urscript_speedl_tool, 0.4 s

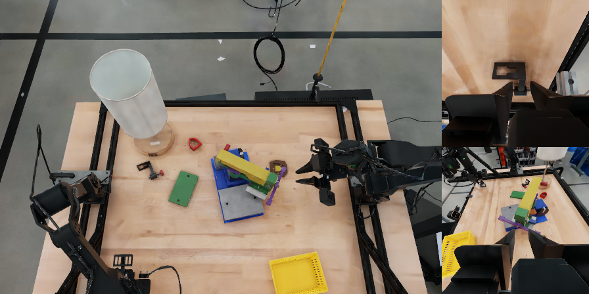R 215 837 272, -75 66 1, 5 4 100, 22. L -316 1022 -19, -27 96 -2, 3 -1 -100, 27. Camera 1049, -1 92 40, 100 1 0

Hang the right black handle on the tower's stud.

speedl(in_tool([0.000, 0.000, 0.000, 0.00, 0.00, 0.00]), a=5) # right
rq_move(185) # right
speedl(in_tool([0.000, 0.001, 0.006, 0.00, 0.00, 0.00]), a=5) # left
rq_move(170) # left
